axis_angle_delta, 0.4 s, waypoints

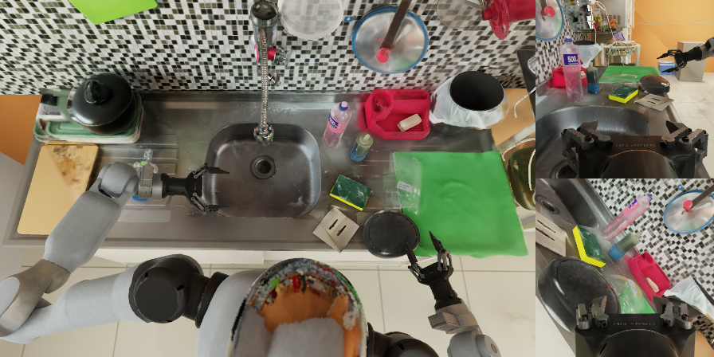R 316 -317 202, 86 42 -28, 47 -45 76, 70. L 286 236 231, 32 -90 -28, -94 -34 1, 102. Camera 26 38 1139, 34 11 -94, 30 -95 0

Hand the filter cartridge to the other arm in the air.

right position: 10.0 7.8 0.7; rotation: 0.83 0.55 0.11 26.3; gripper: 9.1
left position: -0.2 -2.1 -0.6; rotation: -0.29 -0.19 -0.94 3.3
